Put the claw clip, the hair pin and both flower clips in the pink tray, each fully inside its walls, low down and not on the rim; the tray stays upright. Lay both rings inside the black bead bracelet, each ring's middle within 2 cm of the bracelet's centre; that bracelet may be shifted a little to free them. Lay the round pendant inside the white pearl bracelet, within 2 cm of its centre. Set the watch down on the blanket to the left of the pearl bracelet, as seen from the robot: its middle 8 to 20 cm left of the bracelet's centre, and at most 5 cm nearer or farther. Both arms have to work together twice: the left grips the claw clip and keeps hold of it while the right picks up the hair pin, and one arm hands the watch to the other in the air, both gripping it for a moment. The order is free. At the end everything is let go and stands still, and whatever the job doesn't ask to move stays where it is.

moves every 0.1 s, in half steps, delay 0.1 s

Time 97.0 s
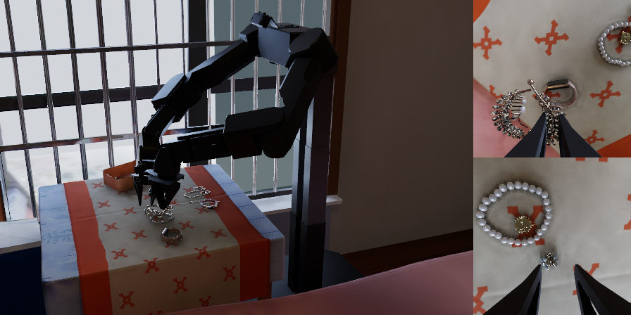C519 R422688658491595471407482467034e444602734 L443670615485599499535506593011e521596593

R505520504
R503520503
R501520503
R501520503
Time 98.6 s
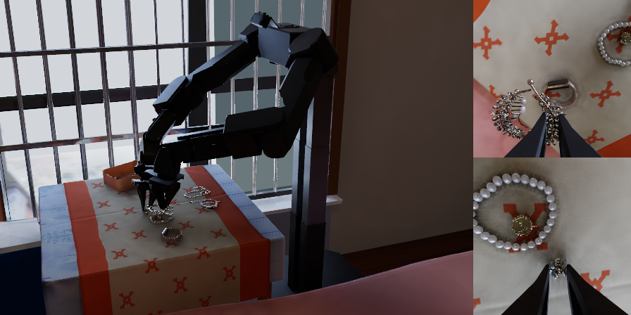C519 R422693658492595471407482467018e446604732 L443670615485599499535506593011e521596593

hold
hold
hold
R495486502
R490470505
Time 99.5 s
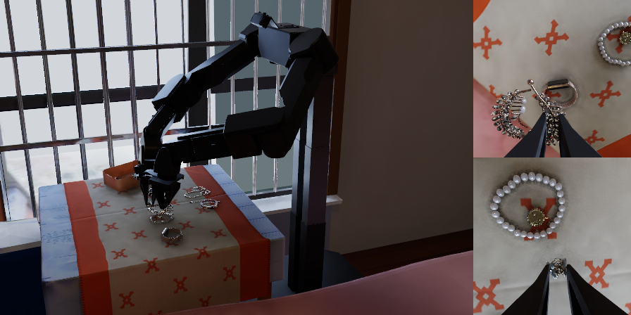C519 R424687661494596474406486469018e443603739 L443670615485599499535506593011e521596593

R448458553498534499500
R452466561499532497500
R470478540499520497500
R475482538498522495500e499512544
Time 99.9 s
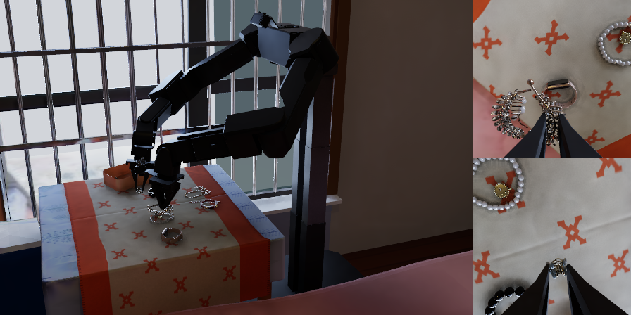C519 R415680671489597476401487491018e440602751 L443670615485599499535506593011e521596593

R467480548500532496500e500514551
R472482536497522497500
R464482546499522497500
R459476553500532496500
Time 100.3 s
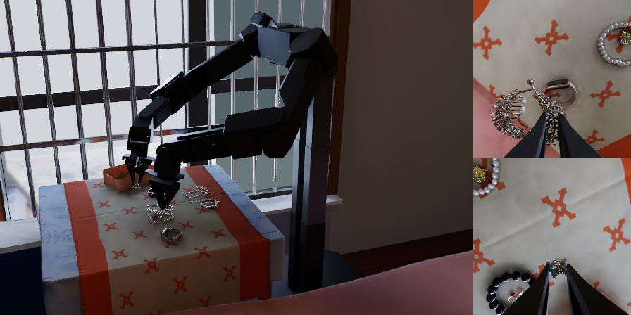C519 R410678680489597479401491510018e440604760 L443670615485599499535506593011e521596593

R470478542499522497500
R467482548501524498500
R464480551501532496500
R470480540499520497500
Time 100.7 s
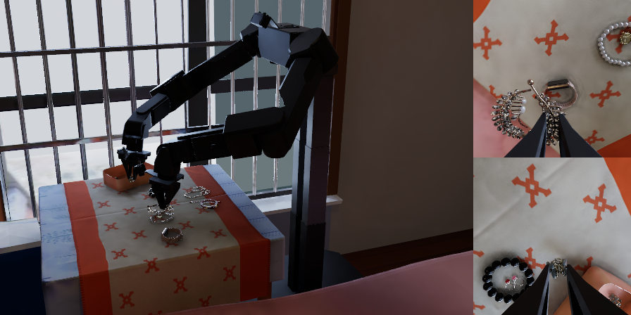C519 R405676690488598483405494530018e440604766 L443670615485599499535506593011e521596593

R463482548501524498500
R461482554501532496500
R468484541499522497500e504504529
R465488549501524498500e506504530
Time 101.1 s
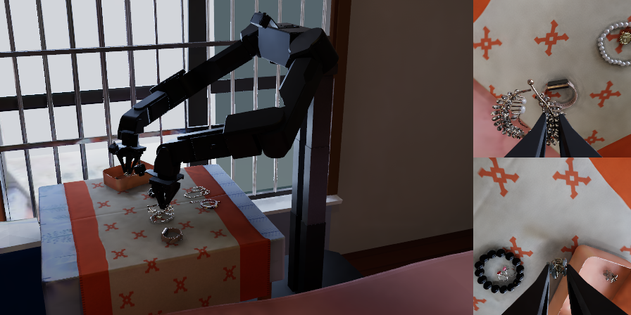C519 R399674699489598486411496546018e440605772 L443670615485599499535506593011e521596593

R460490556501532498500
R465490549501524498500
R462494550501526498500
R460500551501532496500
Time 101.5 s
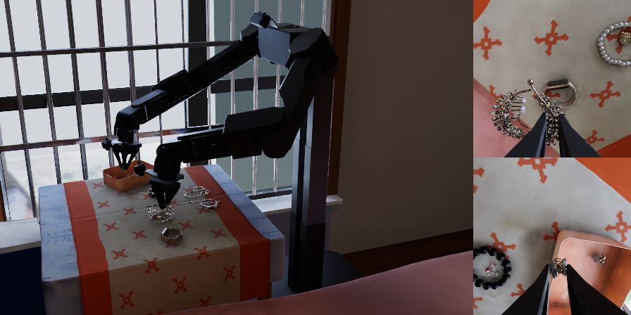C519 R394674707488599489420498560018e441606776 L443670615485599499535506593011e521596593

R464518551501526496500
R468534546503518499500
R483546530503510499500
R490544515
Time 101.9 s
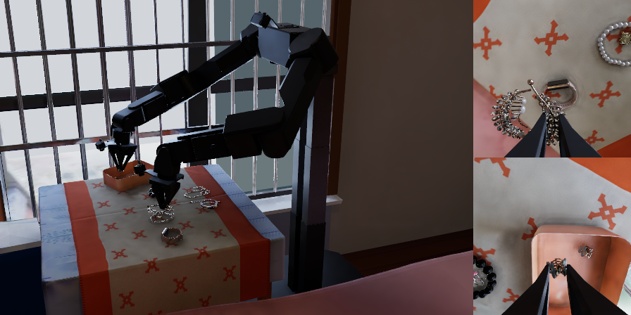C519 R390680715489599491429498570018e442607777 L443670615485599499535506593011e521596593

R495536502
R496526494
R494522498
R492520504
